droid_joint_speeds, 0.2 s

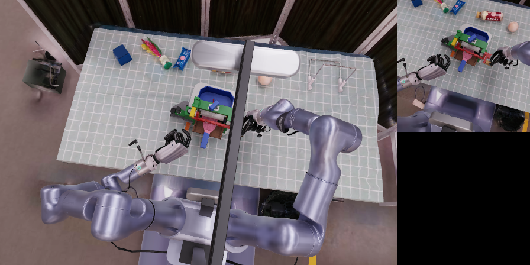R joints 92 -64 0 -86 -61 -28 71, 349 -102 131, -44 75 -49, 70 -6 -72, 18, tips -26 95 108, -46 111 134, -41 79 80, -55 82 68, -71 77 58. L joints -1 -93 -19 -87 -31 -68 -102, 305 127 203, 88 -8 -47, 8 -95 32, 21, tips 9 101 119, 30 115 147, 33 77 94, 46 80 80, 63 78 73. Camera 20 15 1177, 28 4 -96, 14 -99 0

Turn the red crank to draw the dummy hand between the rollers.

[0.00, 0.08, 0.05, -0.02, 0.05, -0.08, -0.07, 1.00, 0.002, 0.001, -0.005, 0.000, 0.000, 0.000, 0.000, 0.000, 0.000, 0.000, 0.000, 0.000, 0.000, 0.000, 0.000, 0.00, 0.00, 0.00, 0.00, 0.00, 0.00, 0.00, 0.81, 0.000, 0.000, 0.000, 0.000, 0.000, 0.000, 0.000, 0.000, 0.000, 0.000, 0.000, 0.000, 0.000, 0.000, 0.000]
